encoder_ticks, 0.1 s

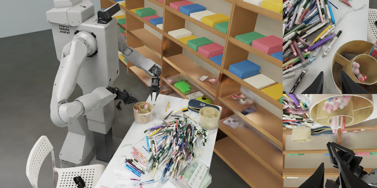R joints -36 -66 92 139 126 11 36, 312 -46 212, 60 59 -54, -70 72 0, 22. L joints 2 41 -29 -118 4 40 52, 412 57 169, 13 -70 -70, -97 -22 4, 24. Camera 895 -1512 1341, -28 77 -56, 94 35 0
1640,1299,3096,3629,3482,2177,2461,22,2075,2516,1714,705,2095,2504,2636,24

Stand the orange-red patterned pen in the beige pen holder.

1633,1259,3090,3643,3476,2169,2445,22,2064,2541,1736,686,2112,2511,2646,24
